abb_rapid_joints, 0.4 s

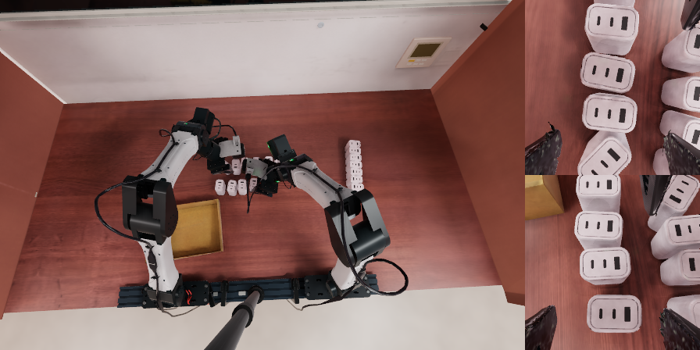R joints 23 108 68 -28 -31 -52, 342 -7 84, 8 60 -79, 99 -15 -1, 69. L joints -13 125 98 -57 26 72, 419 78 86, 1 -45 -89, -100 -6 1, 69. Camera 49 -18 915, 36 -2 -93, -5 -100 0
T_ROB_R: MoveAbsJ [23.0,108.0,68.2,-28.1,-30.9,-51.8], vmax, fine, tool0;
T_ROB_R: g_MoveTo 68.8;
T_ROB_L: MoveAbsJ [-13.2,124.7,98.2,-56.8,25.7,71.7], vmax, fine, tool0;
T_ROB_L: g_MoveTo 68.7;

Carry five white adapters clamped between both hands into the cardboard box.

T_ROB_R: MoveAbsJ [22.2,108.1,67.1,-27.5,-31.1,-52.4], vmax, fine, tool0;
T_ROB_R: g_MoveTo 69.8;
T_ROB_L: MoveAbsJ [-14.0,125.1,96.4,-53.5,25.9,69.5], vmax, fine, tool0;
T_ROB_L: g_MoveTo 67.8;
